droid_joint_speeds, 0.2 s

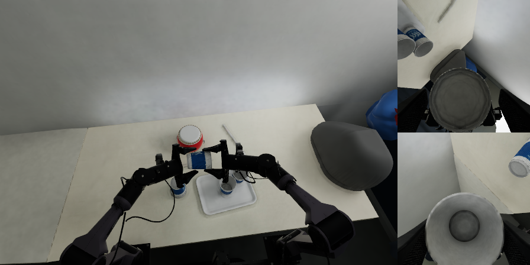R joints 16 81 -55 87 42 27, 287 -9 307, 33 88 -34, -68 -3 -73, 76. L joints -29 71 -55 -64 33 -51, 283 46 314, 47 -78 -41, 68 3 73, 86. Camera -104 32 1067, 56 -2 -83, -5 -100 -2

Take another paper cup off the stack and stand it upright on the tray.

[-0.19, -0.05, 0.04, -0.11, 0.21, -0.07, 0.29, 0.49, -0.17, 0.09, 0.08, 0.46, 0.31, 0.12]
